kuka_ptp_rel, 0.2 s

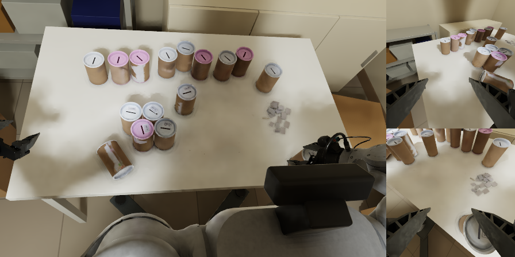R joints -27 21 -12 -133 65 20 6, 276 -279 137, 48 33 -81, 55 -84 -2, 82. L joints 153 -22 -138 -82 -54 4 -51, 351 508 178, 71 -39 -58, -48 -88 1, 83. Camera 2 179 856, 45 -16 -88, -9 -99 14

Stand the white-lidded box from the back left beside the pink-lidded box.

R: PTP_REL {A1 -1.10, A2 4.42, A3 0.11, A4 5.32, A5 -2.66, A6 -4.78, A7 7.95}
R: GRIP(82.1)
